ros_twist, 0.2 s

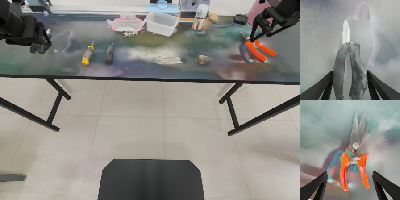R 674 -388 52, 7 3 -100, 37 -93 -1, 77. L 612 405 50, 41 3 -91, 6 -100 0, 57. Base. Camera 219 24 363, 49 -1 -87, 1 -100 2

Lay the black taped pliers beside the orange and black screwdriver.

right_twist: {linear: {x: 0.012, y: 0.000, z: 0.024}, angular: {x: 0.00, y: -0.05, z: 0.00}}
right_gripper: {position: 0.078}
left_twist: {linear: {x: -0.056, y: -0.110, z: -0.017}, angular: {x: 0.04, y: 0.04, z: -0.18}}
left_gripper: {position: 0.017}
cmd_vel: {linear: {x: 0.000, y: 0.000}, angular: {z: 0.00}}
